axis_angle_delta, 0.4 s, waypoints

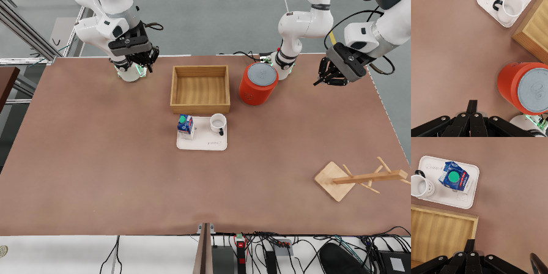R 326 -215 408, 10 4 -99, 21 -98 -2, 0. L 404 459 409, -10 -18 -98, -80 -57 18, 0. Camera 815 23 937, -33 -1 -94, 0 100 -2

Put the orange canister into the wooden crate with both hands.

right position: -9.9 14.0 -1.1; rotation: 0.37 -0.78 0.50 7.9
left position: -4.6 -1.9 -4.0; rotation: -0.33 -0.11 -0.94 27.2; gripper: 0.0
